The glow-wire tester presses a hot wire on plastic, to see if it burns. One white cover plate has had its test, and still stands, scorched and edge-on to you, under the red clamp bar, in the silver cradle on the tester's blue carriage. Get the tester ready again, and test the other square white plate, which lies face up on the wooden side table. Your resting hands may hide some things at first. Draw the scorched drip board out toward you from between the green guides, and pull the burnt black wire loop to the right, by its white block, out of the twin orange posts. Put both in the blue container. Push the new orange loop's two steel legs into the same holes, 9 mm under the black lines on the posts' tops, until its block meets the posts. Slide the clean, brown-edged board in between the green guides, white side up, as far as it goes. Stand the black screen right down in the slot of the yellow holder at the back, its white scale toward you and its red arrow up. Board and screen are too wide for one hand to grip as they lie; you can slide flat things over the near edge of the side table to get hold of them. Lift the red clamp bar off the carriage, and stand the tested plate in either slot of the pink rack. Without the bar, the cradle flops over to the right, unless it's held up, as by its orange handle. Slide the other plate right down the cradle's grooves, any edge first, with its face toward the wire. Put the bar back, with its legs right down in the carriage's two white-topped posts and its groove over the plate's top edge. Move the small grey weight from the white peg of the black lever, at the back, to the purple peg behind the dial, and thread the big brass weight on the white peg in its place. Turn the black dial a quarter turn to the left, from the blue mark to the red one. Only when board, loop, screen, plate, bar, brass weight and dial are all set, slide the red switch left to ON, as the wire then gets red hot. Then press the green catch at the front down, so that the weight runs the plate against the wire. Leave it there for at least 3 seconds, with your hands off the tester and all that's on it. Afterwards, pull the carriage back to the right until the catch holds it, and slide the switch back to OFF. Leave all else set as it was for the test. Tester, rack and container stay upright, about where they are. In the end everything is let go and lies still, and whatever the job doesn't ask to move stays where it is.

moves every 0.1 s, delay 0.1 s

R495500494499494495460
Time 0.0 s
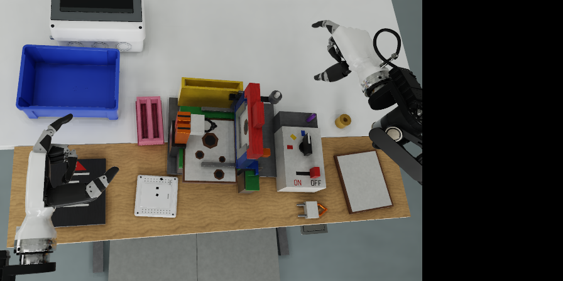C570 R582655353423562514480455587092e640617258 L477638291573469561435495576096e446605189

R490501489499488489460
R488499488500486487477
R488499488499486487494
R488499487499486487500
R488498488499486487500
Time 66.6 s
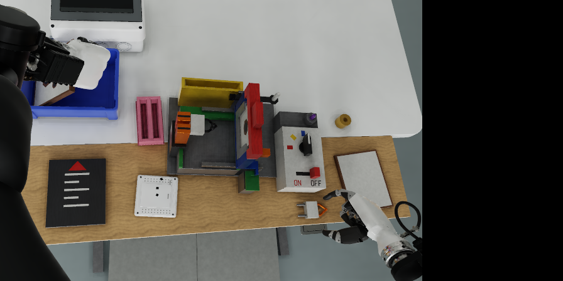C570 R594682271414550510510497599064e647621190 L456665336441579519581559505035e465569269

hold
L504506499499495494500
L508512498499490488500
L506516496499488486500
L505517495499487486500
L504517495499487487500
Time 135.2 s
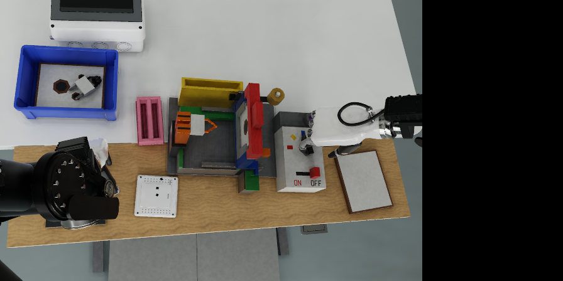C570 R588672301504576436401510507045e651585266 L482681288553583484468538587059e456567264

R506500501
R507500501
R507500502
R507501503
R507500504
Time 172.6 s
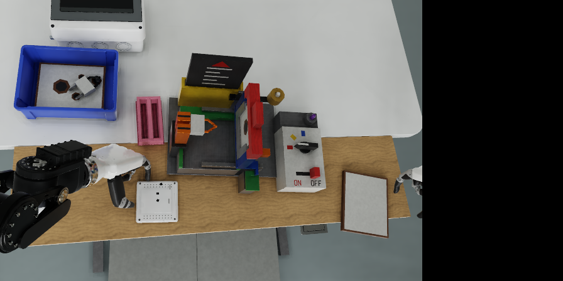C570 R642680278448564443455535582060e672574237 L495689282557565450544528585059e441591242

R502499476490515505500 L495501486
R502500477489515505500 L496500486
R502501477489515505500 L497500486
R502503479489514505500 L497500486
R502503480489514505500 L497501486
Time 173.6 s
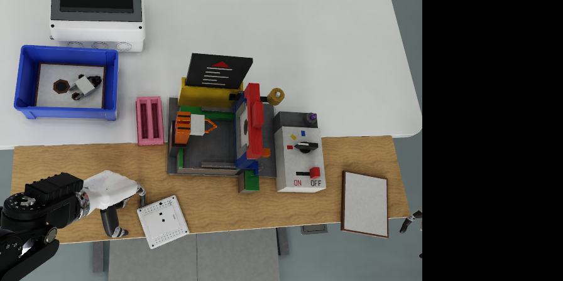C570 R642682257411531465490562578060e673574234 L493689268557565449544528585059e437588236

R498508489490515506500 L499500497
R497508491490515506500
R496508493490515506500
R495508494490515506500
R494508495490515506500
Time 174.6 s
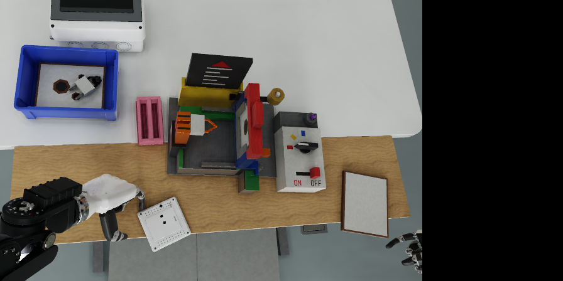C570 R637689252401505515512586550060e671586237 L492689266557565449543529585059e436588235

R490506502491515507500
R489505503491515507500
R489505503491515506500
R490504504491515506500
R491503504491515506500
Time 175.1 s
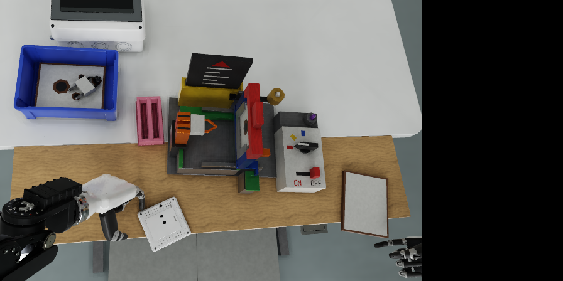C570 R632692254411498545513595529060e670593238 L492689266557565449543529585059e436588235

R492502505491515506500
R492501505491514507500
R495501503495508504500
R496501503496508503500
R496500506495511504500
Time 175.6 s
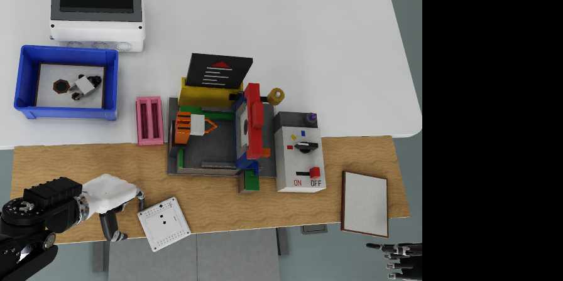C570 R629693255424499564509599512060e668598237 L492689266557565449543529585059e436588235

R496500504495509505500
R497500504495510505500
R497499505495511505500
R497499504495510505500
R498500503498505502500
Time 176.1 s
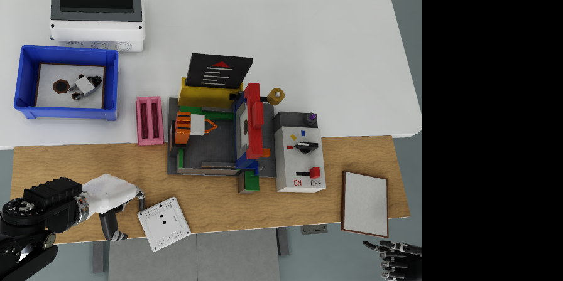C570 R627693257437500578501600501060e668600235 L492689266557565449543529585059e436588235

hold
R500499502
R501499503
R501499503
R500500502
R500500502
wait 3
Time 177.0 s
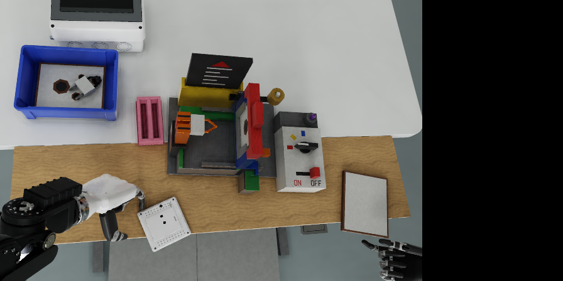C570 R627693258439500579500600500060e668601235 L492689266557565449543529585059e436588235

hold
R496500505500501501472
R493500509499501501472
R493500508500500500489
R494499507
R494499506
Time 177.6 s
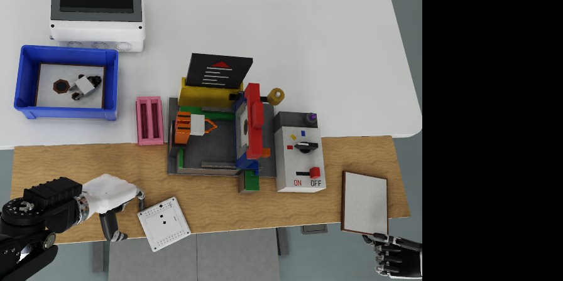C570 R625693261440500580500600500035e667601236 L492689266557565449543529585059e436588235

R494499505
R496500503e497500508
R497500503e497500509
R496500504
R495500505
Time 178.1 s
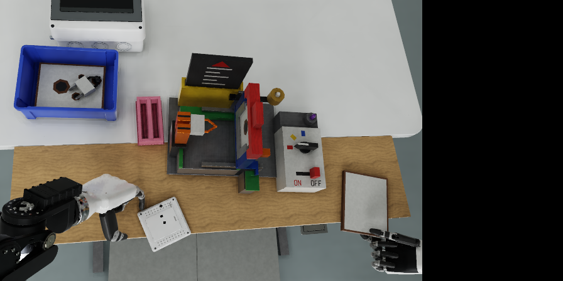C570 R623693263440500580500600500035e667601238 L492689266557565449543529585059e436588235

R496500503
R498500501
hold
hold
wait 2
R500500499499500500466
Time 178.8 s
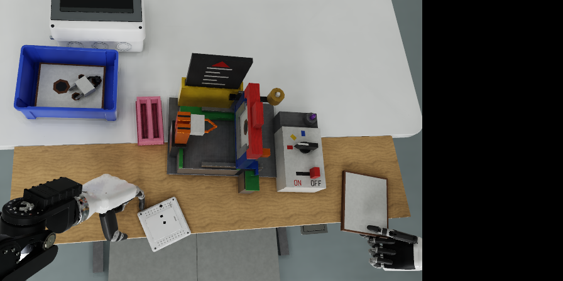C570 R621693264440500580500600501035e666601239 L492689266557565449543529585059e436588235

R500500499499500500466
R500500499500500500494
R501500500500500500494
R501500500500500500494
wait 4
R499490499 L498497504
R499481498 L497494507
R494485491498499499494 L497486508
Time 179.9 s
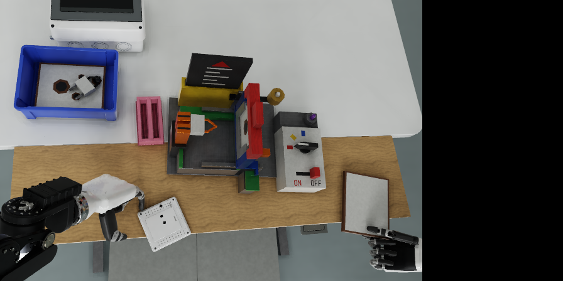C570 R621691264440500580500600500010e667599239 L492688267557565449544529585059e436587235

R488493483496499499494 L498480506
R479495478496499499494 L498486505
R475495477496498498494 L498495504
R480495484497498499494 L500499502
R479495488499498499494
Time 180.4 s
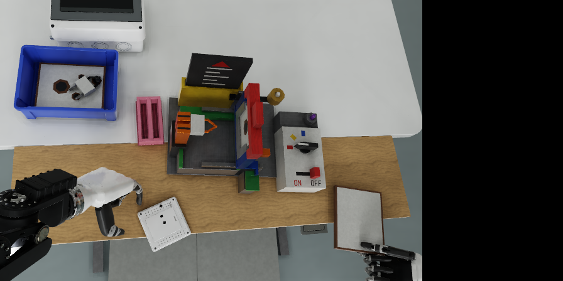C570 R613687254438507579502600493010e670593238 L491683268557565449543529585059e435584234

R473495486499497498494
R472494486499497500494
R471495491500497500494
R466496492500497500494
R467494494500497501494
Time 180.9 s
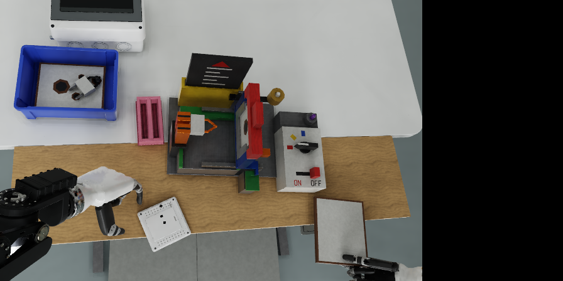C570 R602686248436510576506599492010e670592238 L491683268557565449543529585059e435584234

R467495496500497501494
R464497498501497501494
R464497499501497502494
R464498499500497502494
R463498499500496502494
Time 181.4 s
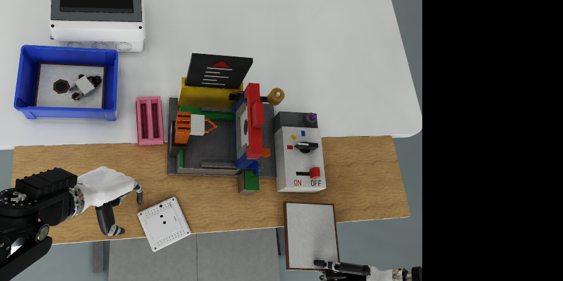C570 R583685246432510572505600492010e666599242 L491683269557565449543529585059e435584234

R465497499500496503494
R465498499500497503494
R463499499500496503494
R465499498500496503494
R465498499501496502494e484520504
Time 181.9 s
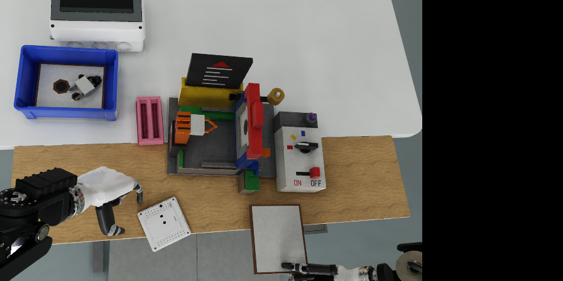C570 R566685244427508568502600491009e658608247 L491683269557565449543529585059e435584234

R463498498501496502494e482521503
R465498497500497502494
R466497500500498502494
R463495503501498502494
R467495504502498502494
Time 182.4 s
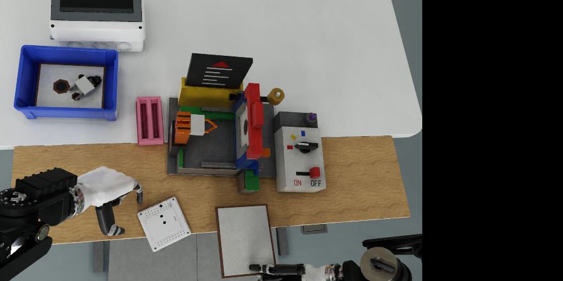C570 R551685244424506564501600491009e650616249 L491683269557565449543529585059e435584234

R468493508502499501494
R469493513503501500494
R471491513503501501494
R484495506
R491495510502502501494
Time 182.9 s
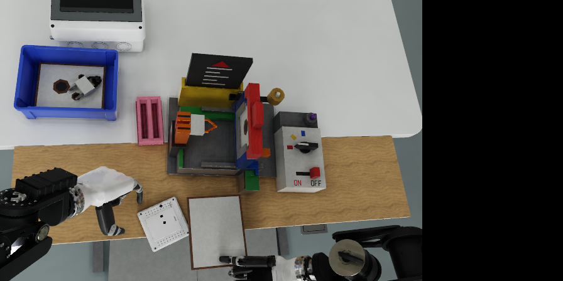C570 R535682248423504564500600494009e639622253 L491683269557565449543529585059e435584234

R494494514502503500494
R494493514502503500494
R494494511502502500494
R495495509501502500494
R496496508
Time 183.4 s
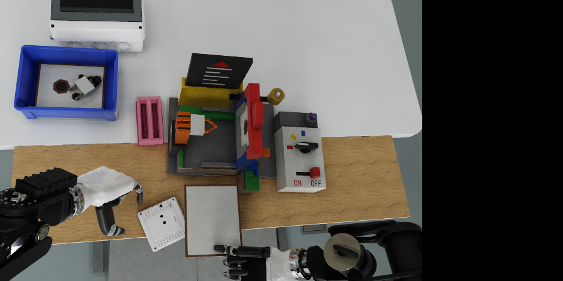C570 R532680253427502568500600497009e637622254 L491683269557565449543529585059e435584234

R496496506502501500494
R497497506
R496496505501501500494
R497496506
R497496505e496495509
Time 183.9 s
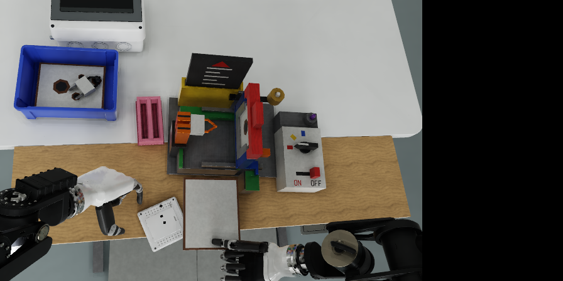C570 R531679256428502569501600498009e637623254 L491683269557565449543529585059e435584234

R498498503e496495508
R498499502
hold
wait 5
R500499503501501500494
R500499507
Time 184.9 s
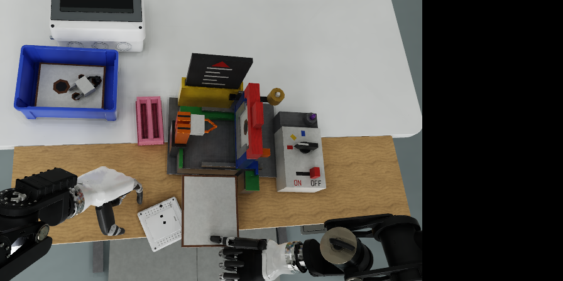C570 R530678257428501570501600499009e635621256 L491683269557565449543529585059e435584234

R500499507501500501494
R500499508
R501500508
R501500508
R500499508
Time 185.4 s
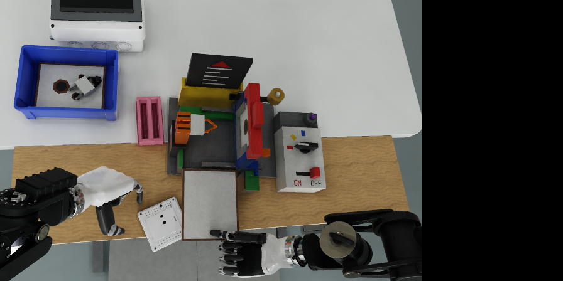C570 R530678260428500570500600500009e635621257 L491683269557565449543529585060e435584234

R500499508
R500500506
R501500505
R501500505
R501500505
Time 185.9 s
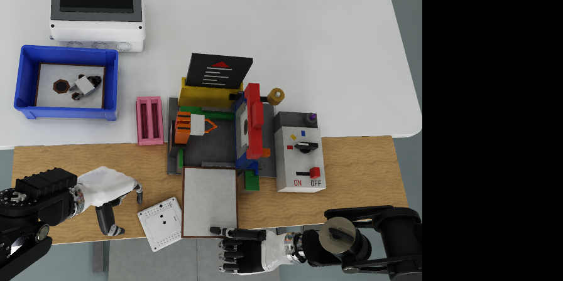C570 R530678261428500569500600499009e635620258 L491683269557565449543529585060e435584234

R501500505
R501500505
R501500505
R501500505
R501500505
R501500505
R501500505
R501500505
R501500505
R501500502
R501500499
hold
R501501500
R501502500
R501502503
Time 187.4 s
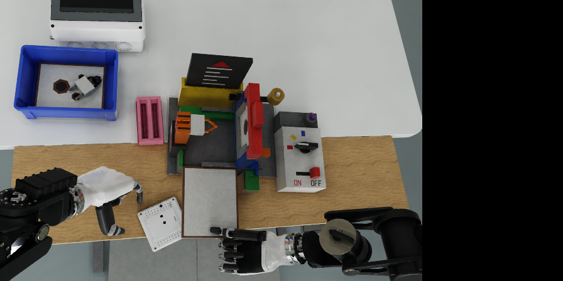C570 R530678261428500570500600500009e635620258 L491683269557565449543529585060e435584234

R501502505
R500500506
R499499505
R500499503
hold
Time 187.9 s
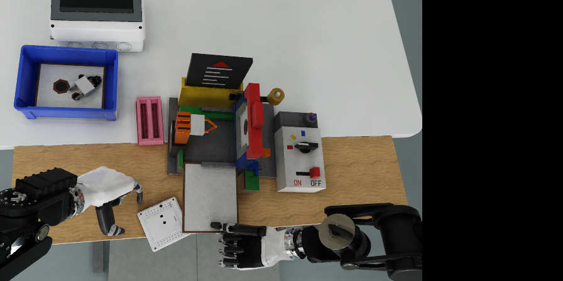C570 R530679264429500570500600501009e635620258 L491683269557565449543529585060e435584234

hold
hold
R499500508
R499500517
R499500522500503500494
R499499521500506500494
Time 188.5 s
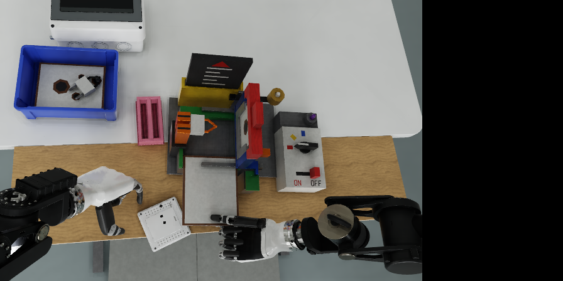C570 R530679268429500570500600500009e634619259 L491683269557565449543529585060e435584234

R499500521500510500494
R500501521500513500494
R500502519500514500494
R500502518500514500494
R500502510499508500494
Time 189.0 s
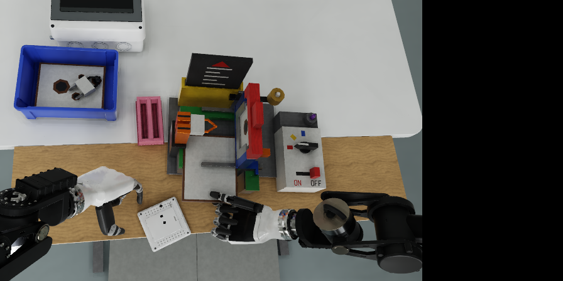C570 R530678280445499583500600501009e633622257 L491683269557565449543529585060e435584234

R500502509499507500494
R501502511500509500494
R501501510500508500494
R500501506499505500494
R500502506500504500494
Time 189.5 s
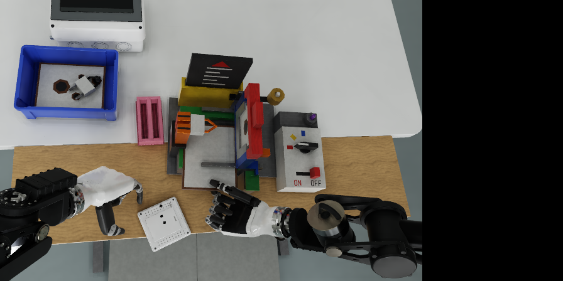C570 R530678285456499590499600500009e631625255 L491683269557565449543529585060e435584234

R500502506500503499494
R500501506500503500494
R500500505
R500500505
R500501505
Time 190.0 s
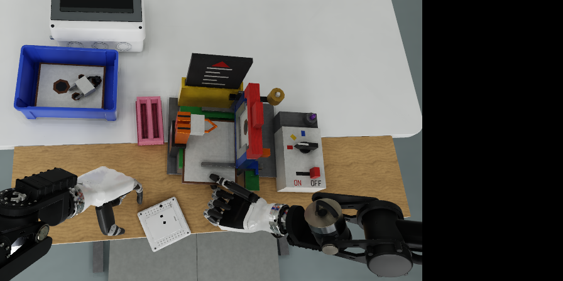C570 R530679288461499592499600500009e630625255 L491683269557565449543529585060e435584234

R500500504
R500500503
R500500503
R500500503
R500500503
R500500503
R500500503
R500500503
R500500503
R500500503
R500500503
R500500503
R500500503
R500500503500501499528
R500500503500501499528
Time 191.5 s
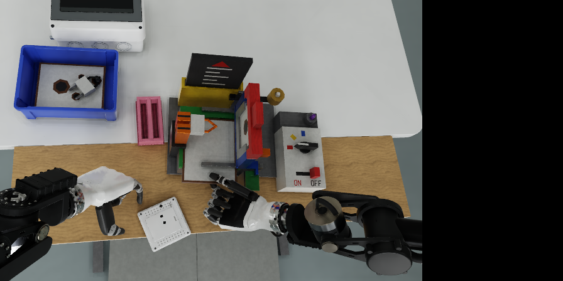C570 R530679288461500592499600500011e630625255 L491683269557565449543529585060e435584234

R500500502500500500517
R500501499500500500505
hold
hold
hold
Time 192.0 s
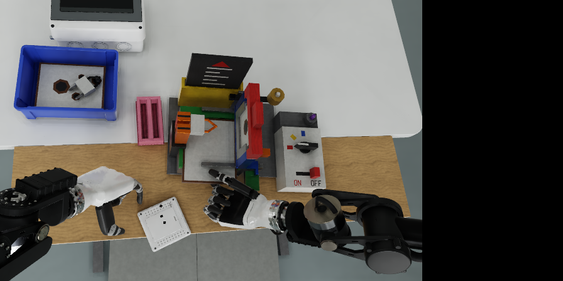C570 R530679290461499592500600500028e630625255 L491683269557565449543529585060e435584234

hold
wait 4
R504500491500500500505 L509490506502497496496
R508500482500500500505 L518479513504495492500
R508501484 L514482511503496493500
R505499489501498499500 L513482510503496494500
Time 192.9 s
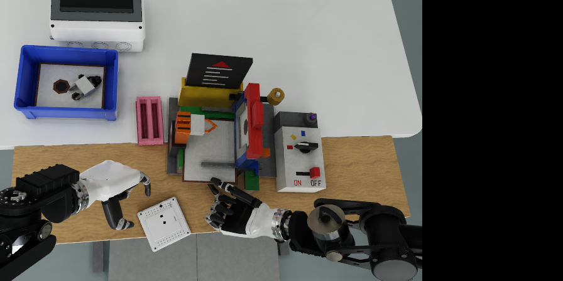C570 R531679285461500592499600500030e631626253 L496678272563562454542523588060e434583234

R502495490502496499500 L517477513503494493500
R502494489502495499500 L519475514504494492500
R502496494502497500500 L511485509503496495500
R501494496503496499500 L511485508502496496500
R498489494505492498500 L516480512502494495500
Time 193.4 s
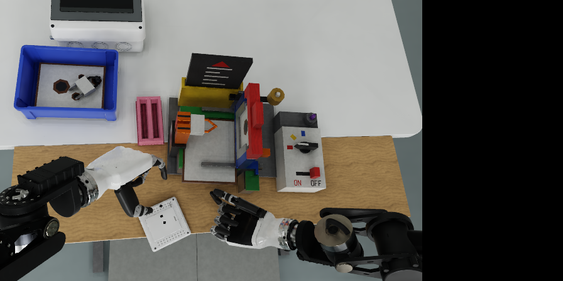C570 R532677280456498590500600503030e634625253 L503668278573557462537513592060e434581233

R497487494507490497500 L520475515503494493500
R499491497505494498500 L513484510502497496500
R500492497505494499500 L513485511502496496500
R500490495507492498500 L518480516502494495500
R499488495507491497500 L523477518502494494500
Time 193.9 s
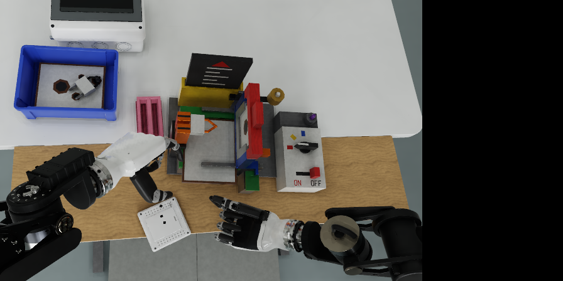C570 R531672276444491583502599512030e635622256 L510659284581552472529507596060e434581233

R500492498505494498500e500488513 L515485511501497496500
R501493499506494499500e500487513 L515487512501497496500
R501492499508493498500 L519484518501494496500
R501490498508492498500 L524480521502493495500
R501493499505495499500 L517487512501496496500
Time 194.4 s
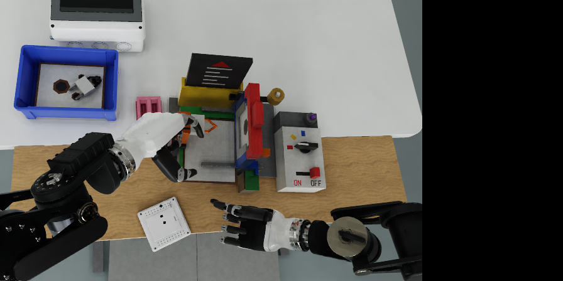C570 R531667273432484572503597525030e636616262 L520649294587545483518503598060e436583237

R503495500506495499500 L517489512501496496500
R503494499508492498500e500484512 L521486519501494496500
R504493500509491498500e500481514 L527482521501494495500
R502494502506495499500 L519488512501497497500
R504495502505495499500 L520489510500497497500
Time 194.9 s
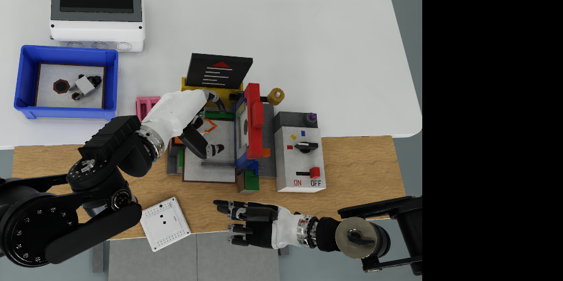C570 R532664272424478561502593536030e636610266 L529643302591540493508500600060e440587242

R505494501508492499500 L523486516500494496500e514514513
R506494503509492499500 L530481518500494494500e518516516
R504496503505495499500 L520490509499496496500
R508494504507493499500 L509496502
R512492504512488498500
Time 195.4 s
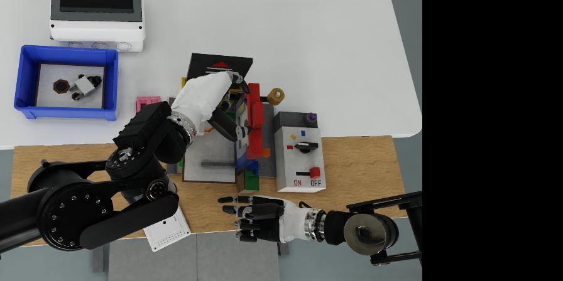C570 R534662272417473550499589546030e638605268 L539637309594534500500500600060e446593248

R516491507513487496500
R517490508513487496500
R518489510513487495500
R519490510512488493500
R519489511513489492500
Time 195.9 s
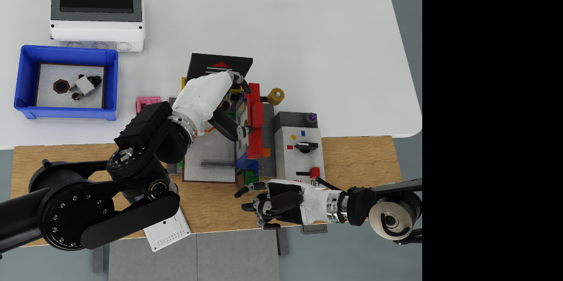C570 R542658274406472519490576564031e642591271 L539637309594534501499500600060e446593249

R519489512513489492500
R518489514514490492500
R516489515514491491500
R515491517515492490500
R513491519516493491500 Le500495503
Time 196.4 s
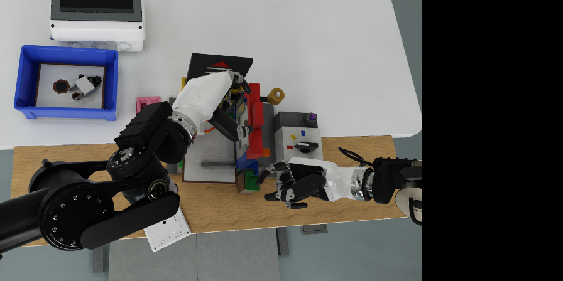C570 R551653279401485495487561578031e644577272 L539637309594534501499500600060e446593249

R512493521516494491500 Le500495503
R511494522516495491500
R509497523516494492500
R508499523516494492500 L500502499
R507504523516493492500
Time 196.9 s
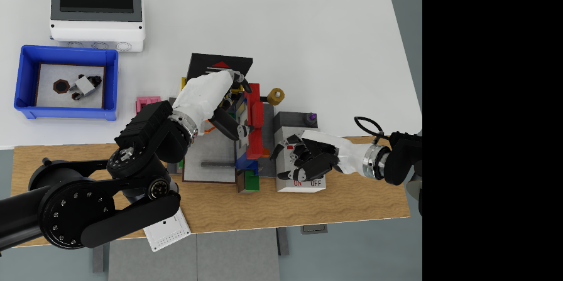C570 R557651290402505481485538591031e642568273 L539636309594534501499500600060e446592249

R505507522515492492500
R504511519513491493500
R503512515511491494500e492504505
R503510511508494495500
R503510506505495496500
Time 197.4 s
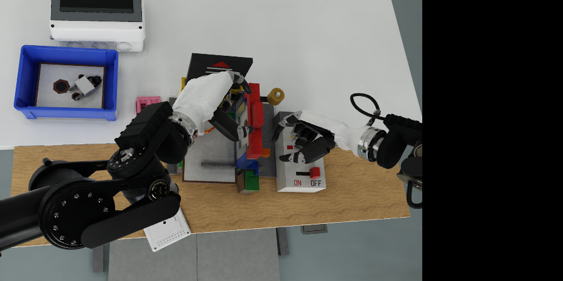C570 R559656299407523470474518595031e637567275 L539637309594534501499500600060e446592249

R503510504504495496500
R502508503502496497500
R501506502502497498500
R501505503502498498500
R502505503502498498500
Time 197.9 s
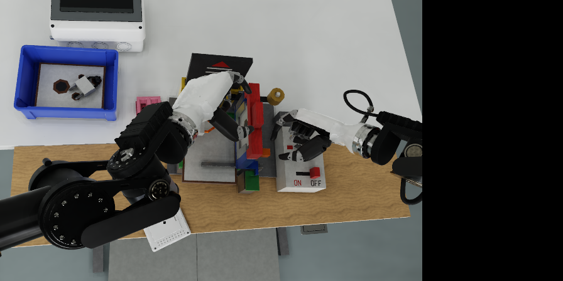C570 R560660301411530465468514594031e634568276 L539637309594534501499500600060e446592249

R502505502502498498500
R501505502502498498500
R501504502
R501502502
hold
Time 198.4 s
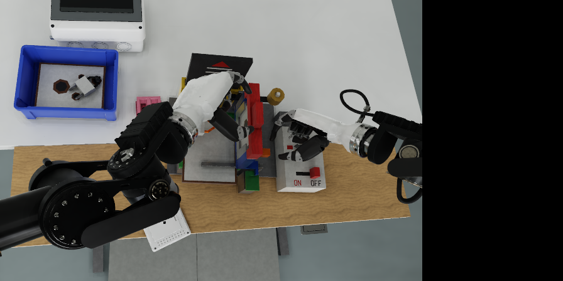C570 R561662301413533463465513593031e633569277 L539637309594534501499500600060e446592249

hold
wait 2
R495501498
R491503496
R490503495
R492502496
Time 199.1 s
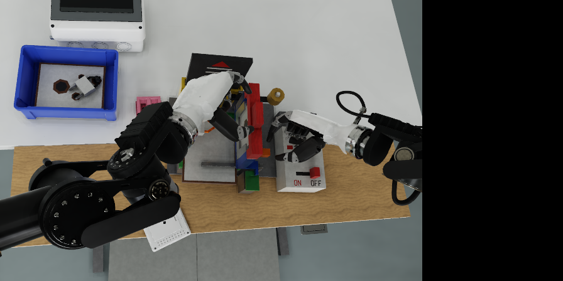C570 R559663301413534463465512593031e632569277 L539637309594534501499500600060e446592249

R494502497
R494502497
R494502498
R493502498
R494501498
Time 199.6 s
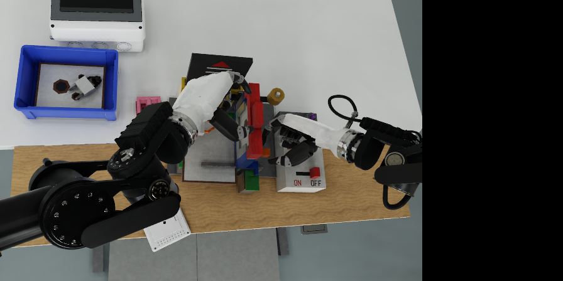C570 R556664299413533463465512593031e629571278 L539637309594534501499500600060e446592249

R497500499
Re504503499
Re504503499
hold
hold
